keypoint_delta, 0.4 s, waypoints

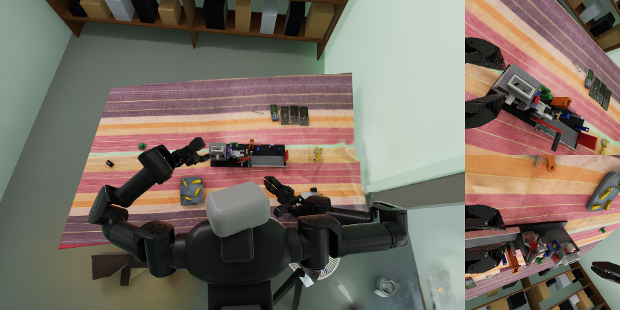R 158 1170 226, -61 44 66, 14 -76 64, 20. L -149 1078 357, 44 79 42, 54 14 -83, 38. Camera 1286, -1 96 30, 100 2 0

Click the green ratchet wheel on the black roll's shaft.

R500500500499503497501497503 L363514473480476579436473544
